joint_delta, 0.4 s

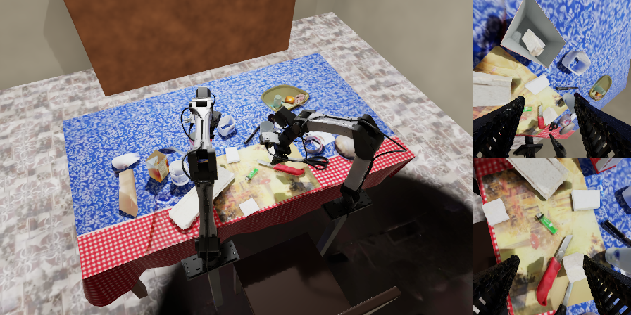R joints 30 93 69 -45 -19 -41, 291 -82 130, 13 45 -89, 96 -28 0, 93. L joints -19 131 135 -74 10 -71, 478 113 179, 25 -27 -93, 71 -60 37, 75. Camera -420 383 1233, 55 -23 -80, -39 -92 0

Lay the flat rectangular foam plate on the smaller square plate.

R449396493446558598501 L461452434520435617501
